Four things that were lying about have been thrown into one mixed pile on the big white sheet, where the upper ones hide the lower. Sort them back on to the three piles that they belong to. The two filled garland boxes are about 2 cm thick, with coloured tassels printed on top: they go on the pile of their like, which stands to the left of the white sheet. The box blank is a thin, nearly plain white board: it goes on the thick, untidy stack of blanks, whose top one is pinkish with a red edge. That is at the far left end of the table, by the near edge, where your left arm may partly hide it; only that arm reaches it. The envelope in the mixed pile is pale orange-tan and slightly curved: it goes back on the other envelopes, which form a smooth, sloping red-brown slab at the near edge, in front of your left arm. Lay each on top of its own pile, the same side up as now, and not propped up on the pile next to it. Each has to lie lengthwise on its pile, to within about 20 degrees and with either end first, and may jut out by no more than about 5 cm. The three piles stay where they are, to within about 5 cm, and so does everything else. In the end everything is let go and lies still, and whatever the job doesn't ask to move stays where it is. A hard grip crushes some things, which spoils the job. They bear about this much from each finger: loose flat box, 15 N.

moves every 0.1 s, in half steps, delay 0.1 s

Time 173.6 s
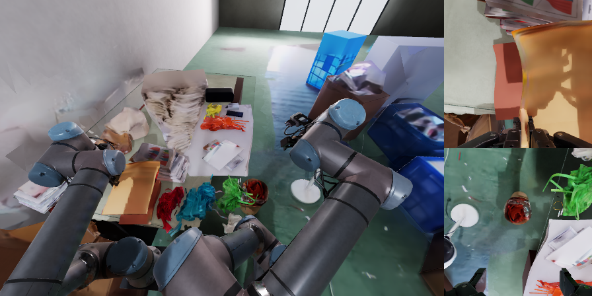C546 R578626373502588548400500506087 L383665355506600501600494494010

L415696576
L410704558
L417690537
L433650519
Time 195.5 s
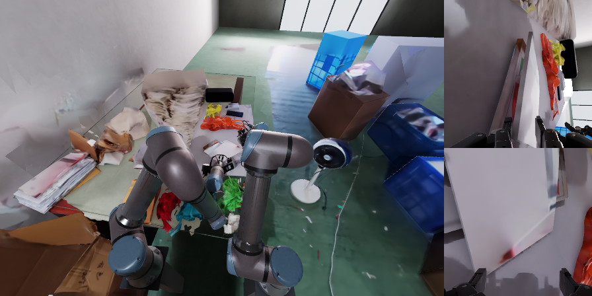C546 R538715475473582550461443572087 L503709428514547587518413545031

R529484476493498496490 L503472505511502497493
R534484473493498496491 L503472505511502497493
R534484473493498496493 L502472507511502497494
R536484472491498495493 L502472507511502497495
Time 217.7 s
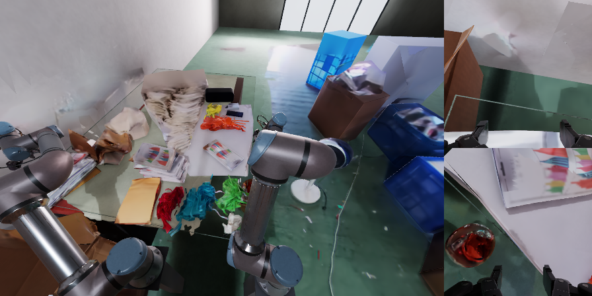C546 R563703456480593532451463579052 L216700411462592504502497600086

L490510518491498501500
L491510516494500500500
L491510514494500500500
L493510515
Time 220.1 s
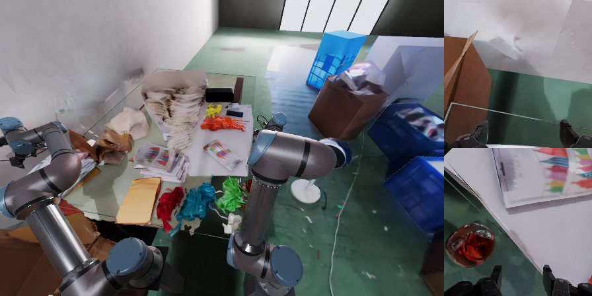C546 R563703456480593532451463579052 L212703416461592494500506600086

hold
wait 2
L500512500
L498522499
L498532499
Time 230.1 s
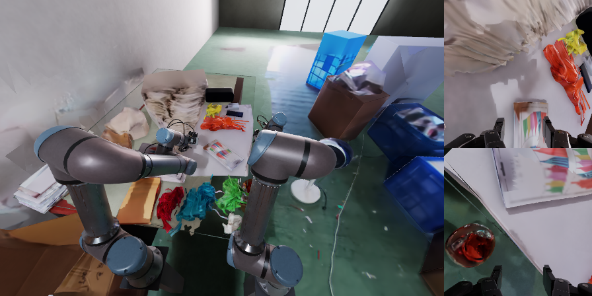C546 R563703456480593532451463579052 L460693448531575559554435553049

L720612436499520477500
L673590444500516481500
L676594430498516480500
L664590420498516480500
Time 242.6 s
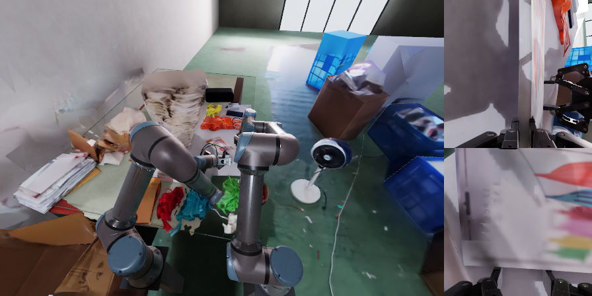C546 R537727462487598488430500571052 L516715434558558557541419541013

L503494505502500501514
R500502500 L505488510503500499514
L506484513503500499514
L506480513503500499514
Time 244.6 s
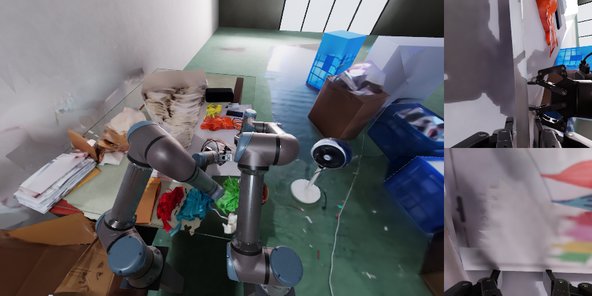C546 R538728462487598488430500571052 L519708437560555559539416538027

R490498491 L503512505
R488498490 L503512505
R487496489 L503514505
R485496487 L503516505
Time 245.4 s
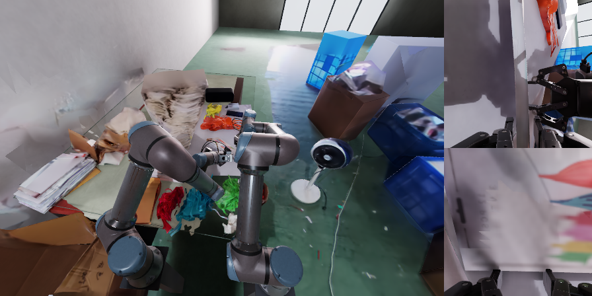C546 R537728462487599488430500571053 L519709437560555559539416538027

R486494485 L504512508
R500500500500500500500 L500500500
hold
hold
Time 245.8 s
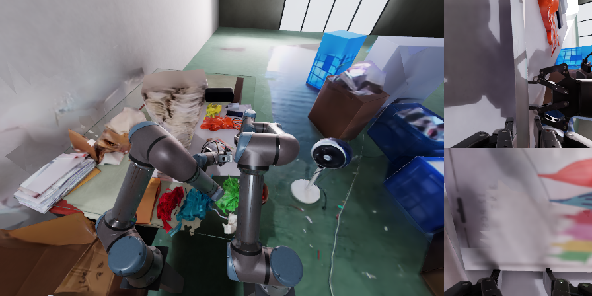C546 R538728462488599488430500571053 L519709437560555559539416538027

hold
hold
hold
hold
L501502498500500500473
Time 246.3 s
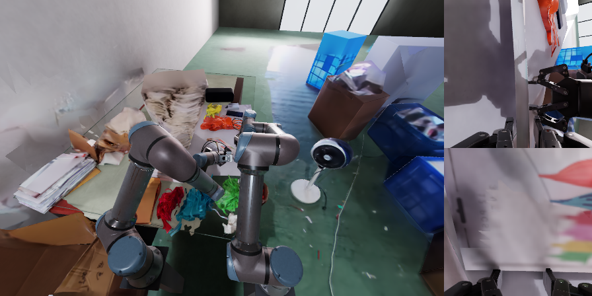C546 R538728462488599489430499571053 L519709437560555559539416538027

L501502498500500500473
L501502498500500500473
hold
L501502498500500500484
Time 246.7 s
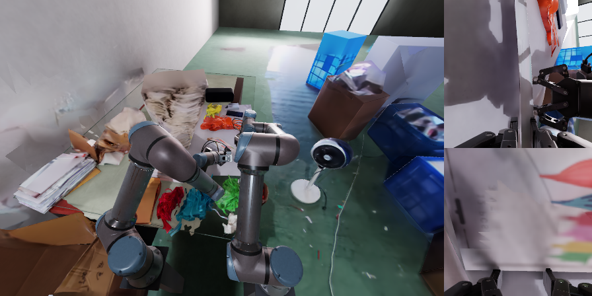C546 R538728462488599489430499571053 L519709437560555559539416538016

L501502498500500500485
L500502500500500500485
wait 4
R501496503 L501498498
R505492506 L499496497
R508490509 L499494496
R509488511 L497492495
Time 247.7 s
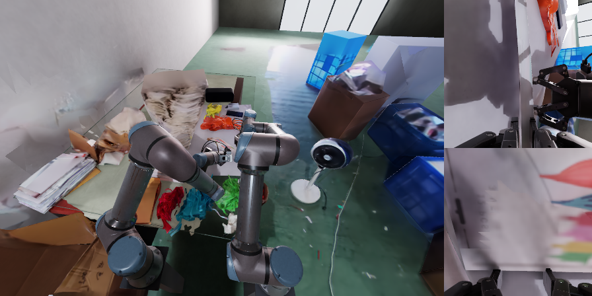C546 R538728462488599489430500571053 L519709437560555559539416538015

R511486512 L497492495
R512478514 L495488494503500497488
R515470518 L496484492504500495490
R517464518 L494480492507500492490
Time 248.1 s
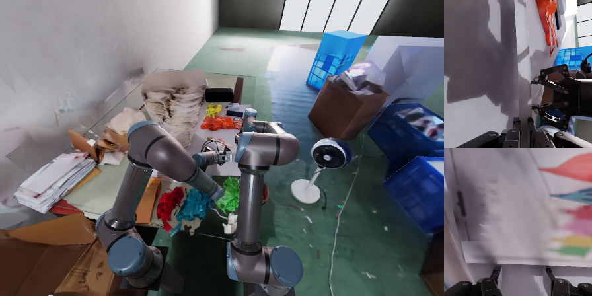C546 R539727463488599488430500571053 L518708437560554559539416538010

R516468516 L495482494507500492490
R513476512 L495486494506500494490
R508484509 L497494495
R505490506
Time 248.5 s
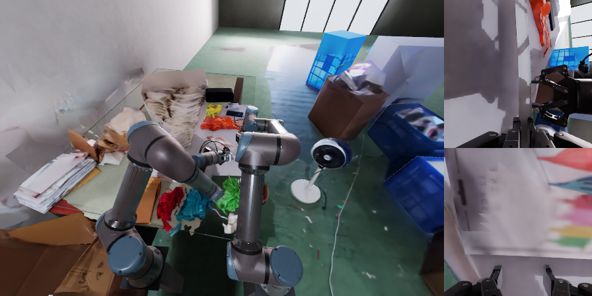C546 R541723465488599488430500571053 L518705436561550561536414535010

R503494505 L499504497
R503496503 L499504497
R503496503 L501504498
L501504498
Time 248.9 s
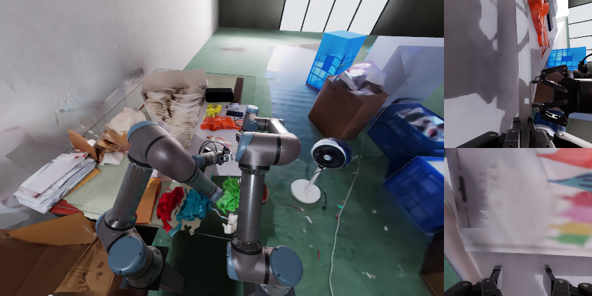C546 R541723466488599489430499571053 L518705436562549561536413534010

hold
hold
hold
hold
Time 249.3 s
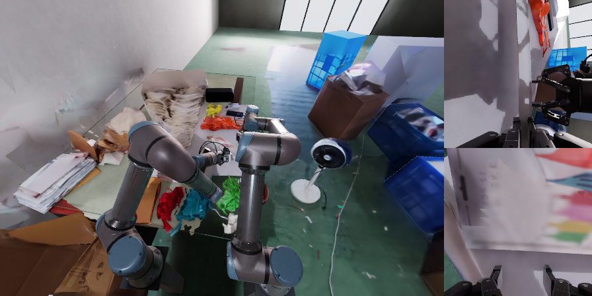C546 R541722466488599489430499571053 L518705436562550561536413535010

hold
R503492503 L498494499
R508480509 L498488499
R510478509 L498486499501500498490
R514472515 L496478499503500497490
R519472519 L496476499504500495490
R522470524 L495472496506500494490
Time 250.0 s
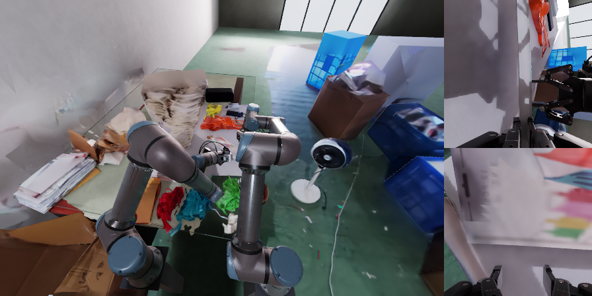C546 R542720467488599489430499571053 L518704436562550561536413534010

R524470524 L495468496506500494490
R519476521 L496474499506500495490
R521478521 L496472499506500495490
R524482524 L496472499506500495490
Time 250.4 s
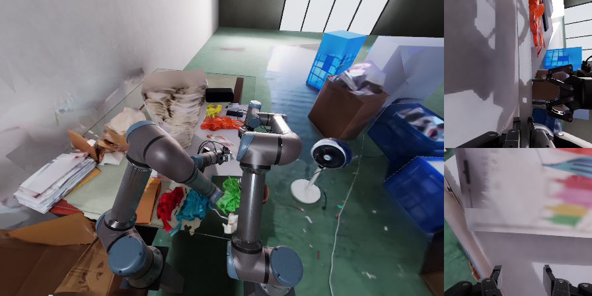C546 R545716470488599489430499571053 L517702435563547562534412533010

R527482527 L494468498506500495490
R530482531 L495466496506500494490
R530480531 L493464496506500494490
R529482528 L495466496506500494490
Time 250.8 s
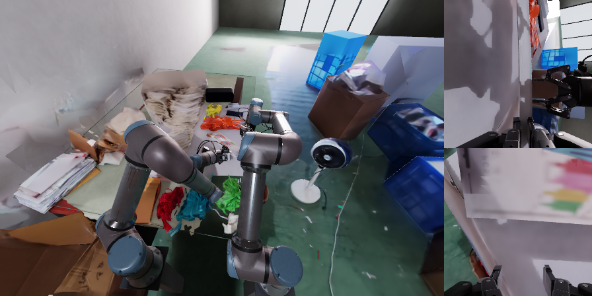C546 R548714473488599489430499571053 L517699435564545563532411531010

R529482528 L495466496506500494490
R529482528 L495464496506500494490
R529482528 L493464496506500494490
R529482528 L493464496506500494490
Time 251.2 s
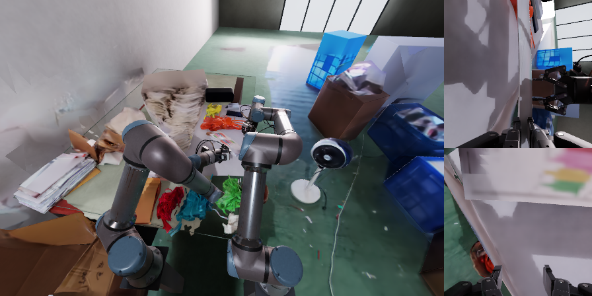C546 R551712476488599489430499571053 L516695434565542564530409529010

R527484527 L494466498506500494490
R526484525 L494468498506500494490
R522486522 L494472498506500495490
R521488521 L494472498504500495490
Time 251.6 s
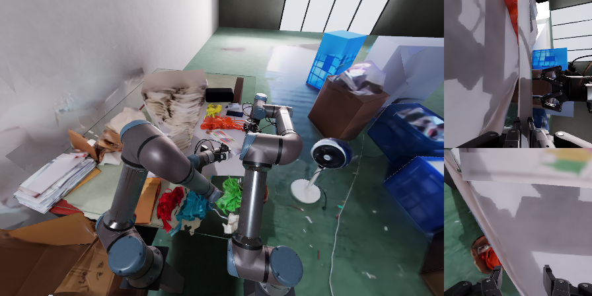C546 R555709480488599489430499571053 L516691434566538565528408526010

R517488518 L494474498504500495490
R515490518 L494474498504500495490
R514492515 L494476498504500495490
R513492512 L494478498
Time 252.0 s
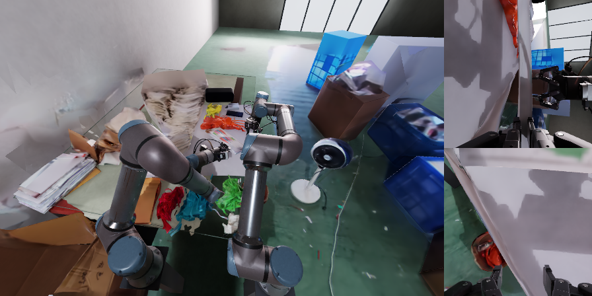C546 R557708482488599489430499571053 L515689434567537565526407525010

R513494512 L496480499
R512494510 L496480499503500497490
R510494509 L496482501
R510496509 L496484501
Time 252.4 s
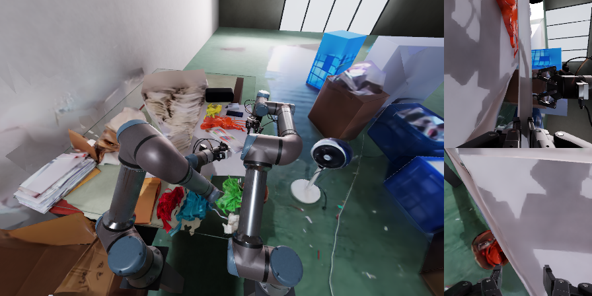C546 R558707483488599489430499571053 L515687433567535565525406524010

R508496509 L496484501503500497490
R508496507 L496486501
R506496506 L496486499
R506498506 L496486499
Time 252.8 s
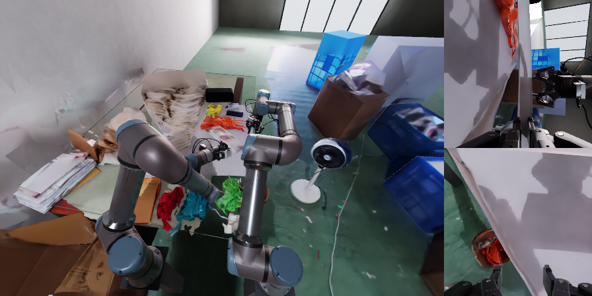C546 R559706484488599489430499571053 L515686433567534565525406524010

R505498506 L496488499503498497490
R505498506 L496486499
R505498506 L497488501
R505498504 L498488499
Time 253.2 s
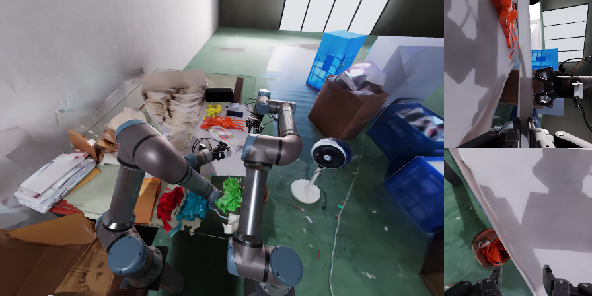C546 R560706485488599489430499571053 L515685433567533566524406523010

R505498504 L498486499
R505498504 L498486499503500497490
R505498506 L498486499
R505498506 L499486497
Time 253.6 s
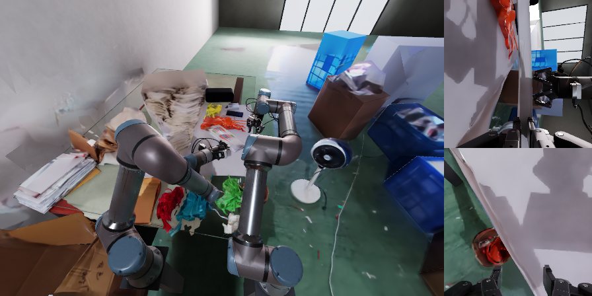C546 R561705486488599489430499571053 L514684433567532566523405523010

R505498506 L498488499
R503500503 L498492499
L498492499
L500494500
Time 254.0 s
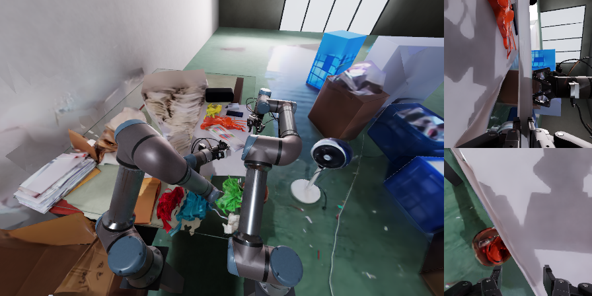C546 R561705486488599489430499571053 L514683433568531567522405522010

L500494500
L500496500
hold
hold
hold
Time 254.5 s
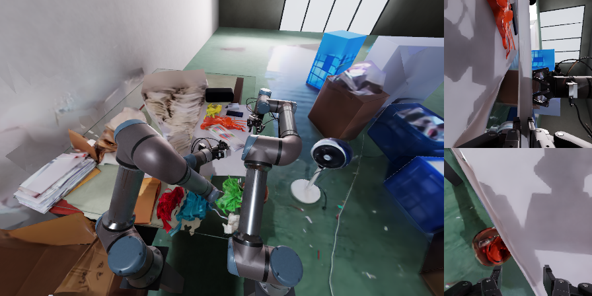C546 R561705486488599489430499571053 L514682433568531567522405522010

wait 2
L470502503500496500490
L393504506499484497490
L281506504499464496490
L296506502499466496490
L205504484499450491490
L269502481500462494490
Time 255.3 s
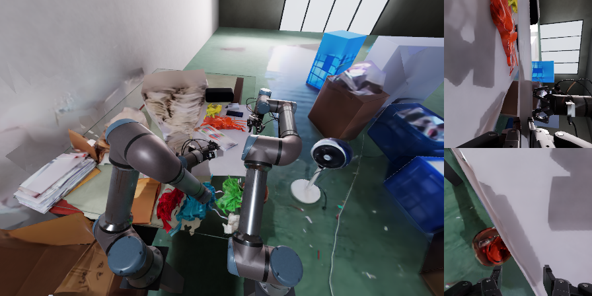C546 R561705486488599489430499571053 L492683433560530574518405524010

L194496451499448489490
L263496454501460492490
L203488418499446489490
L273490430501458492490
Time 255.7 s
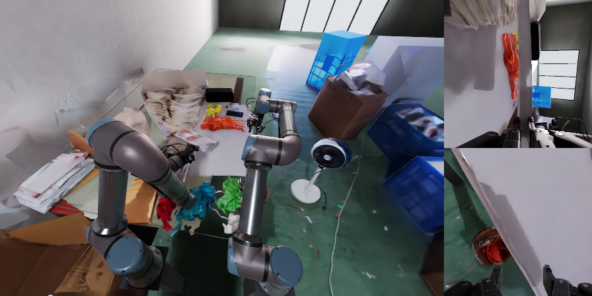C546 R561705486488599489430499571053 L464683430547528583510404527010

L238482400501450492490
L305486419500464494490
L296482403500460494490
L331482412500466494490
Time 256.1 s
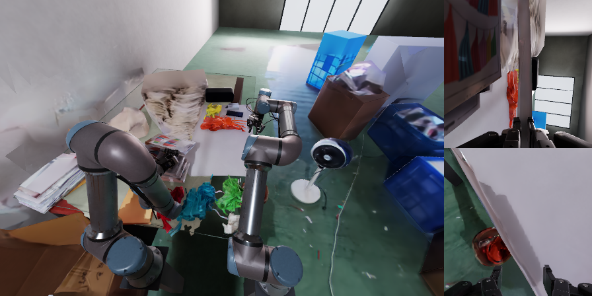C546 R561705486488599489430499571053 L435681420532527591502404528010

L377486431501474496490
L420490454501484496490
L456496473501492498490
L479498487
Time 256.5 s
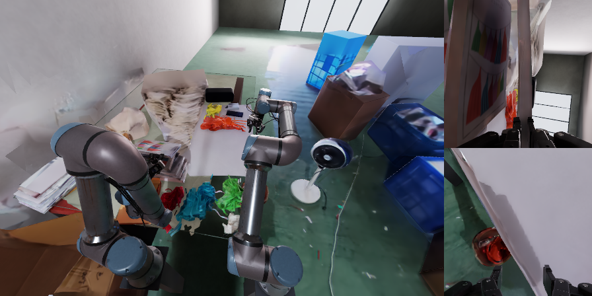C546 R561705486488599489430499571053 L418679411522526594497404527010

L489500494
L494500498
hold
hold
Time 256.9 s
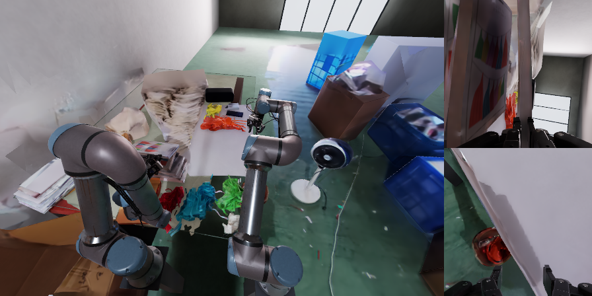C546 R561705486488599489430499571053 L417679410521526594496404527010

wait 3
L501512496503500499490
L499522491505500497490
L498530487507500498490
L500536487507500498490
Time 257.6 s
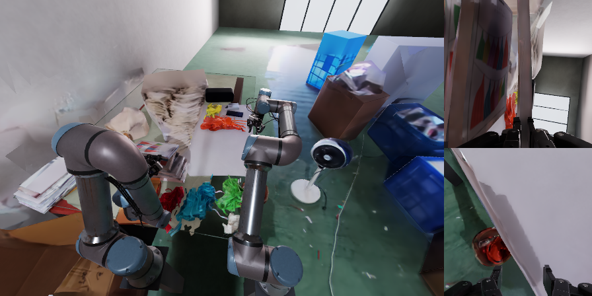C546 R561705486488599489430499571052 L416680409521525595496404526010

L499536489
L500532494
L501526496
L501520503489502503514
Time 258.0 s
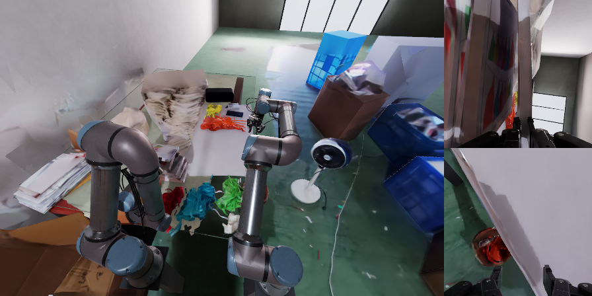C546 R561705486488599489430499571053 L416684408521523595495403524010

L502516507477504505510
L502518507467506506523
L499520504460506508523
L500526500458508508520
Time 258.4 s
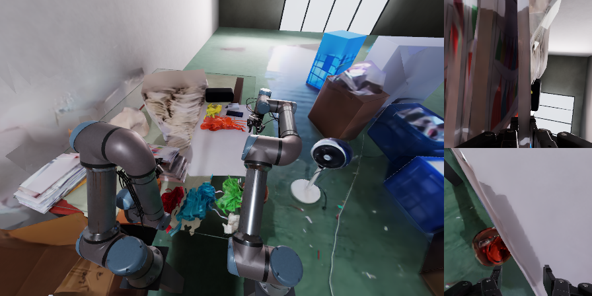C546 R561705486488599489430499571053 L416686409522530593497405531018

L499530497455508509514
L496524486467506506506
L493516475477504505500
L491508463487502502500
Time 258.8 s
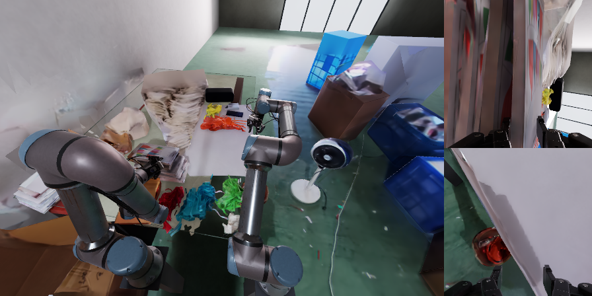C546 R561705486488599489430499571053 L416690409524547585502412548036

L492504460493500502500
L490496459497500501506
L492486460497500501506
L493482464500500500506
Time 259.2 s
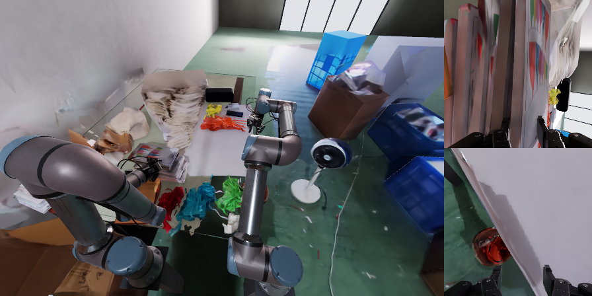C546 R561705486488599489430499571053 L415690405523550584502414550035

L496474473500500500511
L498466480500500500506
L498460487500500500505
L499456489500500500505
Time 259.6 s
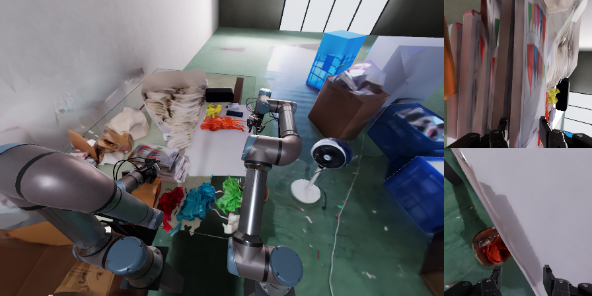C546 R561705486488599489430499571053 L414687401523550584502414550043

L499454491
L500452494
L499454496
L501466496
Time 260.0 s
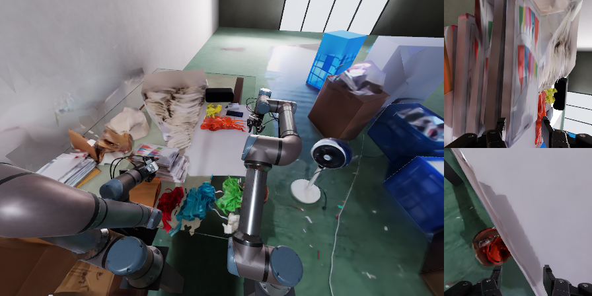C546 R561705486488599489430499571053 L414681400523550584502414550046

L501478498
L501488498
L502494501
hold
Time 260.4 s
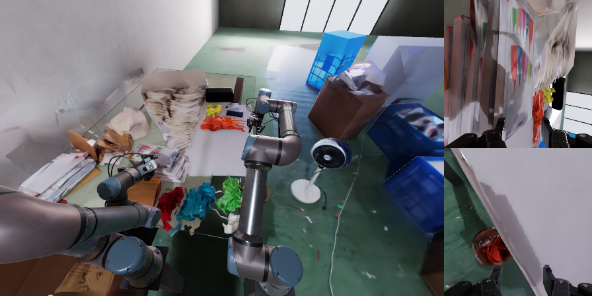C546 R561705486488599489430499571053 L414678400523550584502414550046

hold
hold
hold
hold
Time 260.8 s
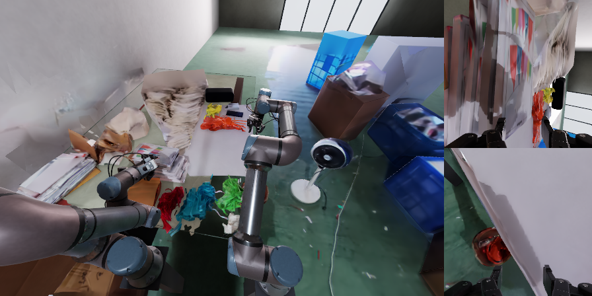C546 R561705486488599489430500571053 L414678400523550584502414550046

hold
hold
hold
hold
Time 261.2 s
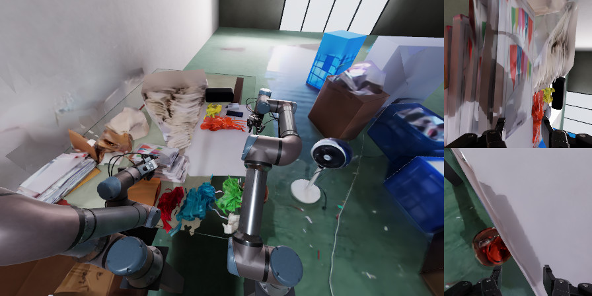C546 R561705486488599489430500571052 L414678400523550584502414550046

hold
hold
hold
hold
